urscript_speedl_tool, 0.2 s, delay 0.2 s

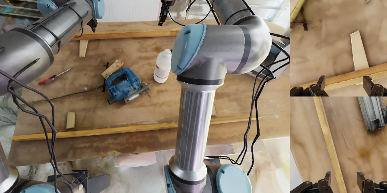R 117 627 750, -14 99 1, -14 -1 -99, 53. L -282 640 675, 5 99 13, -99 3 17, 73. Camera 768, 4 91 41, 100 -5 0

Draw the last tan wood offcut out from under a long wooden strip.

speedl(in_tool([-0.029, -0.012, 0.069, 0.00, 0.02, -0.07]), a=5) # right
rq_move(100) # right
speedl(in_tool([0.011, 0.026, 0.060, -0.02, 0.00, -0.07]), a=5) # left
rq_move(40) # left
